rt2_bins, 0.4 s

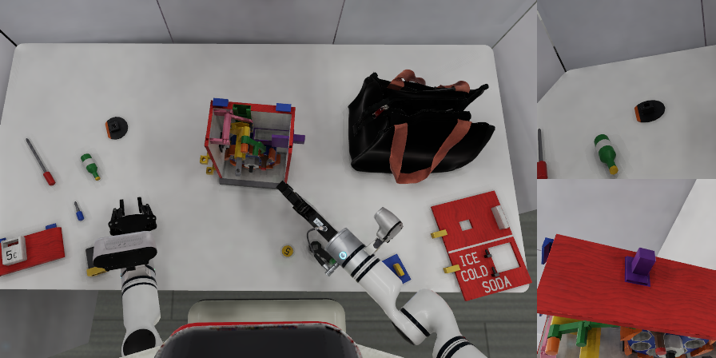R 325 -46 100, 73 65 -20, 3 -33 -94, 23. L 304 276 57, 80 31 -51, 19 -94 -28, 29. Camera 147 -11 866, 25 0 -97, -1 -100 0

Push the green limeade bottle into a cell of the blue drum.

0 128 128 128 128 128 128 153 127 147 128 109 119 167 133
